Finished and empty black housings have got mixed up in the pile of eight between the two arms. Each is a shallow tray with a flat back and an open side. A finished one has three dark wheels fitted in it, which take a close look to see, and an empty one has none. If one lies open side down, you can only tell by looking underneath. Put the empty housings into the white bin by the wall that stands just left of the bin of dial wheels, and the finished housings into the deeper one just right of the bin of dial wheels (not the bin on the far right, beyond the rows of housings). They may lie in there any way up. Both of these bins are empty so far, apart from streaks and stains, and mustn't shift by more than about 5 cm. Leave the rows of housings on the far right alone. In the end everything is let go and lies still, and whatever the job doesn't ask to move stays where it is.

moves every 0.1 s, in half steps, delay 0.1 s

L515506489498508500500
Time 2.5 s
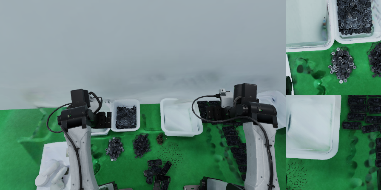C551 R585647335498587549600501503098 L449651329499590544600500503098

L532512478498516502500
L572524452496536504461
L606528426495554508461
L626532408497568510481
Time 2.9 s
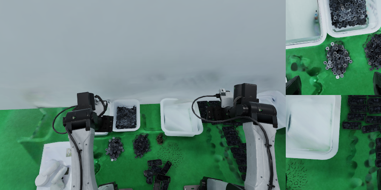C551 R585647335498587549600501503098 L456656324504592540600499492069

L630536404495572510500
L628542404493572509500
L626546406493568509500
L624548406491564509500
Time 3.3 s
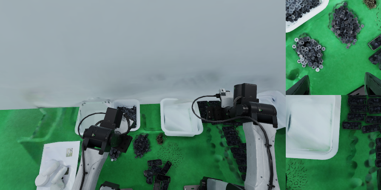C551 R585647335498587549600501503098 L481663308516594531586502449059

L622546409493560507500
L621544415493556507500
L619544417493554507500
L604542430493544507500
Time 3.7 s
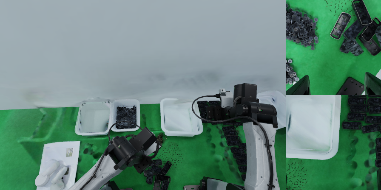C551 R585647335498587549600501503098 L503671291522596517557502418059

L587536439494538505500
L560524459496526504500
L540514471498518502500
L523504484498508498500
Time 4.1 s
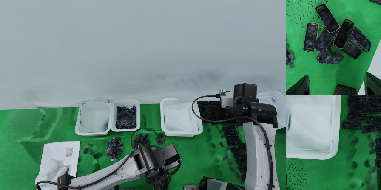C551 R585647335498587549600501503098 L517678281520598509536501407059

L515498491
L508496497
L508496497
L508496497
L508496497
L508496497
L508496497
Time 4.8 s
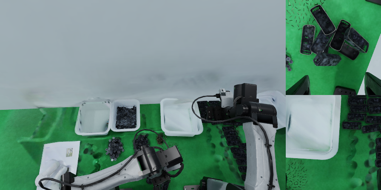C551 R585647335498587549600501503098 L518678281520598509535501406059

L504498498
L504498498
hold
hold
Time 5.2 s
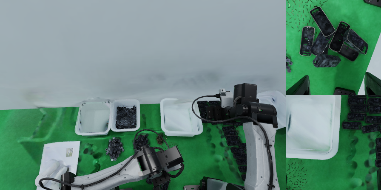C551 R585647335498587549600501503098 L519678281521597509535501406059

L504502494502492502500
L509508489504486504500
L518522477509462511500
L524532474515442517500
L531540468522420522500
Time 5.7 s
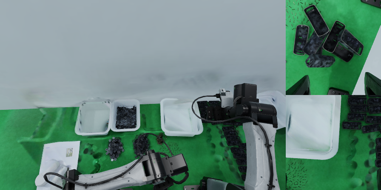C551 R585647335498587549600501503098 L521681276516598511540503408059

L532540471528404524500
L540532471535394519500
L551530470537388515500
L537514485530416502500
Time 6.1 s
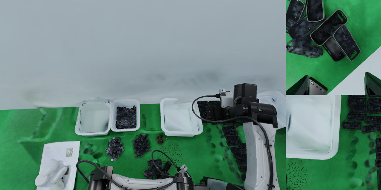C551 R585647335498587549600501503098 L526690267488596524568525431059

L526500500521446492500
L511482511515472487500
L511480511511486491500
L509482511509494493500
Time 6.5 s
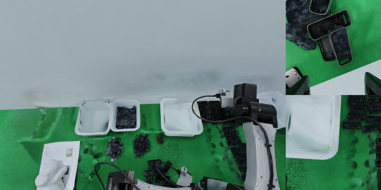C551 R585647335498587549600501503098 L528694265479594528584532455059

L509482509506498495500
L509484509506500495500
L509484509504500496500
L507484509504500496500
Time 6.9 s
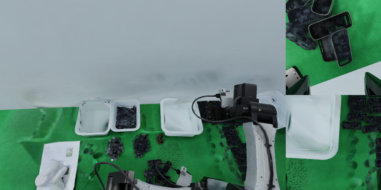C551 R585647335498587549600501503098 L528693265479594528585532457059

L509484507504500496500
L507484509504500496500
L507484509504500496500
L507486509504500496500
L507484509504500496500
L507484509504500496500
L507484509504500496500
L507484509504500496500
L505504506506488495500
L504528506507478493500
L497558508507470493500
L483582511504466498500
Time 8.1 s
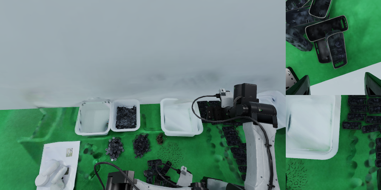C551 R585647335498587549600501503098 L531694265482594528588528463059

L473580516504474504500
L470572518503484508500
L470564520501490508500
L472562520501494508500
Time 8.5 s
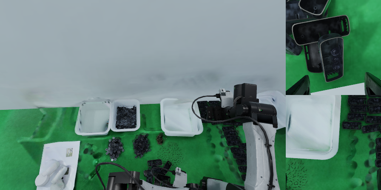C551 R585647335498587549600501503098 L529706266482594528593526473059

L472554520501496508500
L472548518501498508500
L475534516501500508500
L479522512501500508500
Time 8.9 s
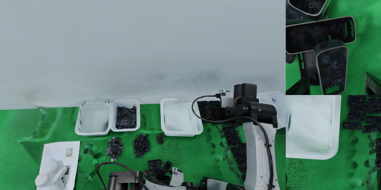C551 R585647335498587549600501503098 L527713267481594528593526474059

L483516511501500508500
L485514511499500508500
L485514511501500508500
L485514511500500506500
L487514509500502506500
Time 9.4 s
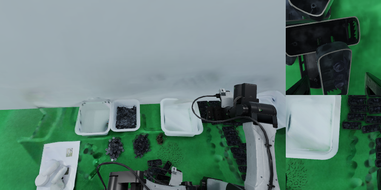C551 R585647335498587549600501503098 L527713268481594528593526475059

L485512509500502506500
L483512509502502506500
L483512509502502506500
L483512509500502506500
L485512507500502506500
L485512509502502506500
L485512509502502506500
L485512507500502506500
L485512509500502506500
L485512509502502506500
L485512507502500506500
L485512507502500506500
L485512509502500506500
L485512509500502506500
L485510509502502506500
L485512507502500506500
L485512507502500506500
L485510509502500506500
L485512509500502506500
L485512509500502506500
L485512507502500506500
L485510509502500506500
L485510509502500506500
L485512507502500506500
L485512507500500506500
L485512509500500506500
L485512507502500506500
L485512507502500506500
L485512509502500506500
L483514509500500506500
L481516509500500506500
L479518508502500506500
L479518508502500506500
L481516507500500506500
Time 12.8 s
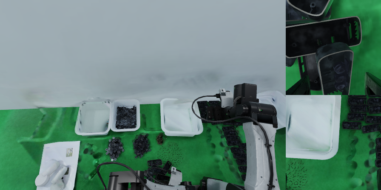C551 R585647335498587549600501503098 L527714268481594528593527475059

L483512507502500506500
L483512507
L483512507
L483512507
L483512507
L483512507
L487508507
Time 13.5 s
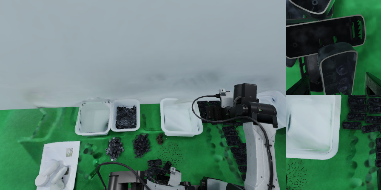C551 R585647335498587549600501503098 L526715268480594528593528475059

L494504505
L498502506
L498502506
L498502504
L498502504
L498502504
L498502504
L498502504
L498502504
hold
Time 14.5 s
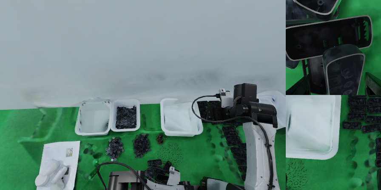C551 R585647335498587549600501503098 L525715269478594528593529475059

hold
hold
hold
L500502500498502500460
L500502500498502500460
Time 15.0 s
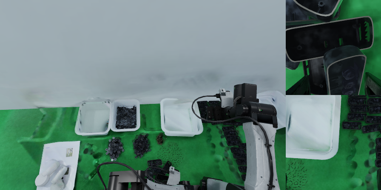C551 R585647335498587549600501503098 L525715269478593528592529475048

L498500500500500500462
L498500498500500500467
L498500498500500500467
L498500498500500500467
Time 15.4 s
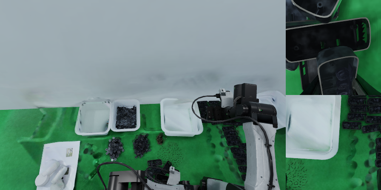C551 R585647335498587549600501503098 L525716269479594528592529474033

L498490500
L498480500
L498452504
L498422506
L513384509499500490490
L525358512499500482490
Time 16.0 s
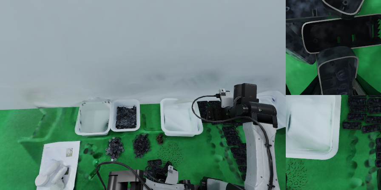C551 R585647335498587549600501503098 L520710270471591528590536474033

L530366523500500480490
L532386531499500482490
L528418528499502486490
L524440522501504488490
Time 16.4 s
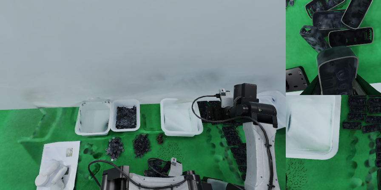C551 R585647335498587549600501503098 L523691274474593527591532476033

L517462511501504490490
L514472505501502492490
L512476503501502492490
L512478503501500492490
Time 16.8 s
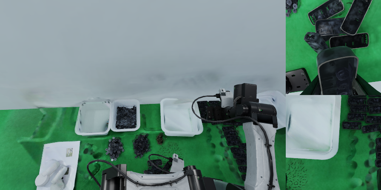C551 R585647335498587549600501503098 L524689275476593528591532475033

L512478501501500492490
L512478501501500492490
L512478501501500492490
L510480501501500492490
L510480501501500492490
L510480501501500492490
L510480501501500492490
L510480501501500492490
L508482501500500494490
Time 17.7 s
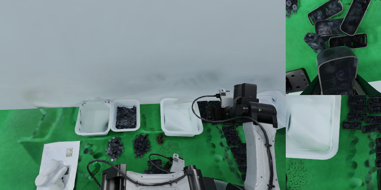C551 R585647335498587549600501503098 L525688275477593528592530474033

L504486500
L502490500
L502492500
L502492500
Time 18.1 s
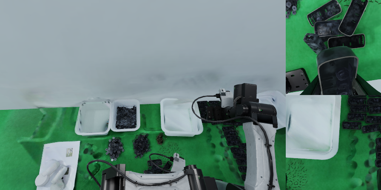C551 R585647335498587549600501503098 L525687275477593528592530474033

L502494500
L502494500
L500494500
L502494500
L502494500
L502494500
L502494500
L502494500
L500496500
hold
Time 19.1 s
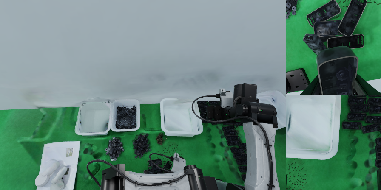C551 R585647335498587549600501503098 L526687275478593528592529474033

hold
hold
hold
hold
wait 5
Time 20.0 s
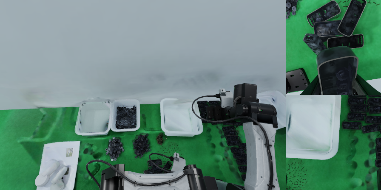C551 R585647335498587549600501503098 L526686275479594528592529474033

hold
L507498517500496494490
L513496535501492490490
L534492577500482476490
L551488610503474466490
L561482637503468458490
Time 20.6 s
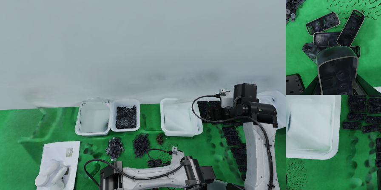C551 R585647335498587549600501503098 L528686284484595527596521483033

L563484643501468458490
L567494644499468458490
L571508638495470459490
L573518636491470459490
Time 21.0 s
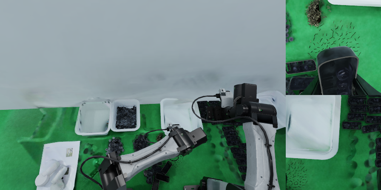C551 R585647335498587549600501503098 L538680311505595532600493506033

L577520637491470457490
L579522637490468453490
L579526635490466451490
L579530637488464451490
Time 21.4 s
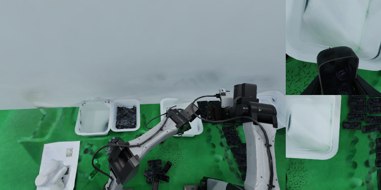C551 R585647335498587549600501503098 L549680338522590538591468524033

L581534637488464449490
L577574619485470461490
L571614596478476472490
L558654555473486490490
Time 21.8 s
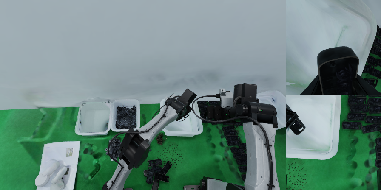C551 R585647335498587549600501503098 L559684362534583545575448541033

L546672530472494502490
L535650511476498502490
L531622509484500501490
L528586506490500497490
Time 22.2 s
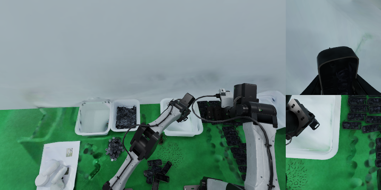C551 R585647335498587549600501503098 L564709368529588536574455550033

L524566504492500495490
L520548500492502495490
L516540495492502495490
L515536493492502495520
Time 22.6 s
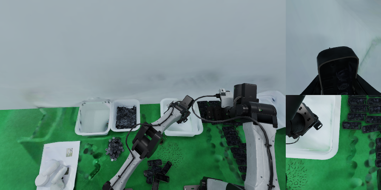C551 R585647335498587549600501503098 L565713370529588537574455550033

L515536493492502495520
L513538491490502497518
L511540491490502497500
L511538491490502497500
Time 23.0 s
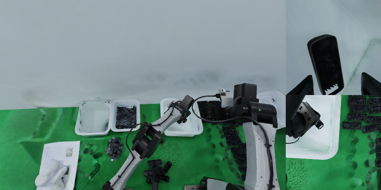C551 R585647335498587549600501503098 L566712370530588537573454550052

L511538491490502497500
L511538491490502497500
L511538491490502497500
L511538491490502497500
L509536493492500499500
L506524495
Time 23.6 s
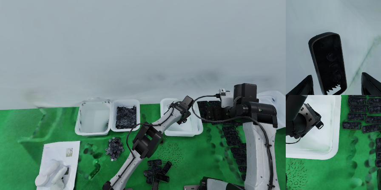C551 R585647335498587549600501503098 L566716369530589534573455551052

L506508498
L506500498
L506500498
L506500498
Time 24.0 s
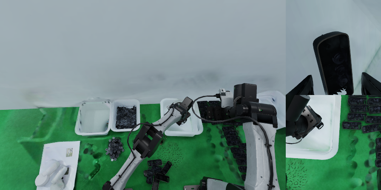C551 R585647335498587549600501503098 L566717369530589534573455552052

L506500498
L506500498
L506500498
L506500498
L504500498
L504500498
hold
L500482496502502496500
L496464494
L487418483507502493500
L478370474511500489500
L463326455517506487500
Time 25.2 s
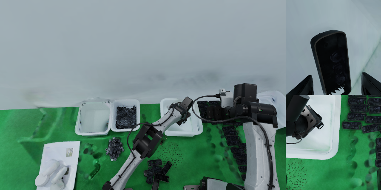C551 R585647335498587549600501503098 L566715368532589534572454552052

L453304440521510486500
L429354404516524497506
L412418375509536511506
L399472355504546522500
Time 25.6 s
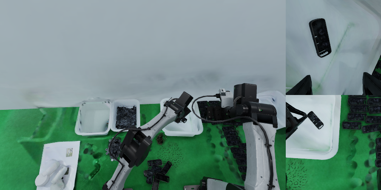C551 R585647335498587549600501503098 L556688356538584539573447543058

L398490351504550524500
L400488347506554525500
L402484344506556525500
L402486346506558523500
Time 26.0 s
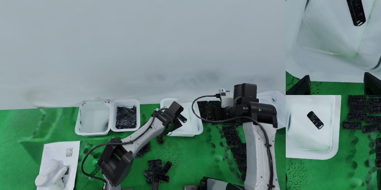C551 R585647335498587549600501503098 L539687333535589529587458526058

L400494347506556523500
L400502347506556525500
L400506349506556525500
L401512356506554523500
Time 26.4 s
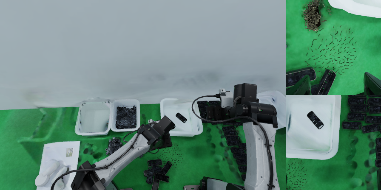C551 R585647335498587549600501503098 L523686309530593520595469501058

L401514364506552523500
L411516384506544521500
L423518408509538519500
L441518439509526517500
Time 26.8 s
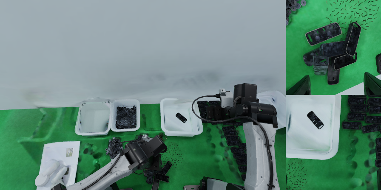C551 R585647335498587549600501503098 L510685288527595513595476478058

L453518458507518515500
L468518479507510511500
L473518490505506508500
L476518496505504508500
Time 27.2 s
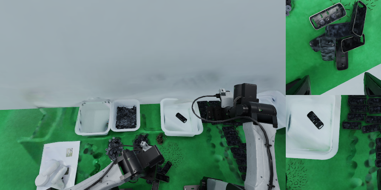C551 R585647335498587549600501503098 L507685283525596513594479472058

L478518496503504508500
L478518496503504508500
L478518496503504508500
L478518496503504508500
L478518496503504508500
L482512497504504506500
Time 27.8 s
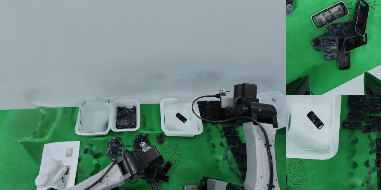C551 R585647335498587549600501503098 L505687283523596513594481471058

L490504499
L494502500
L496502500
L496502498
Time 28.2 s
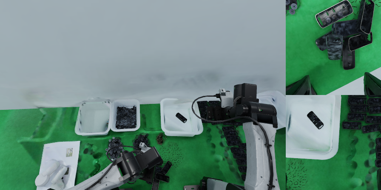C551 R585647335498587549600501503098 L504687283522596514594482470058

L496502498
L496502498
hold
hold
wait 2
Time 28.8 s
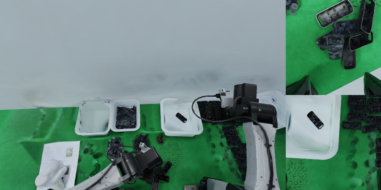C551 R585647335498587549600501503098 L504687282522597514594483470058

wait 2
L506518502502498500500
L511534507502498502500
L521556512504496504500
L525572516504494506500
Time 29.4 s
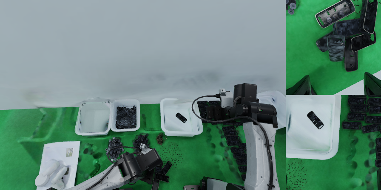C551 R585647335498587549600501503098 L505691283522596515593484468058

L517568513500492506500
L509554511500492506500
L509538511500492502500
L509534511500494500500
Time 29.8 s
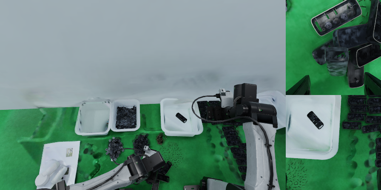C551 R585647335498587549600501503098 L508702285519597516594487469058

L507534509
L507534509
L505532508
L505528508
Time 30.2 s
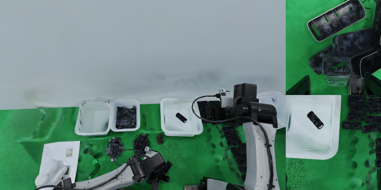C551 R585647335498587549600501503098 L509707285519597516594486469058

L504518506
L504510504
L504504504
L504504506
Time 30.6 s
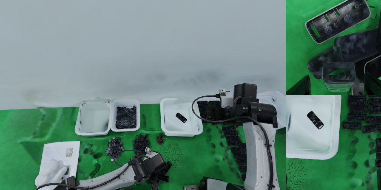C551 R585647335498587549600501503098 L509709285519597516594487469058

L504504506
L504504504
L504504504
L504504504
L504504506
L504504506
L504504506
L504504504
L504504504
L502502504
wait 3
L502502504
hold
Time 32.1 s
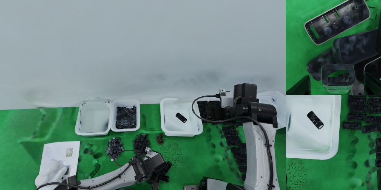C551 R585647335498587549600501503098 L509710285519597516594487469058

hold
hold
L500500502498496500460
L500500502498498500460
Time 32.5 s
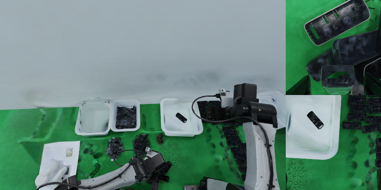C551 R585647335498587549600501503098 L509710286519597516594487469047

L500498500500498500463
L502498500500498500470
L502498500500498498470
L502498500500500500470
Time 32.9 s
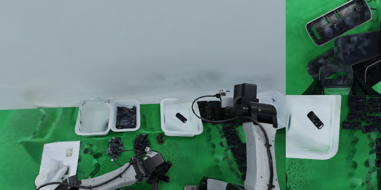C551 R585647335498587549600501503098 L509710286518597516595487470031

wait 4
L500476498
L498456498
L508398503505502488490
L527346512514504475490
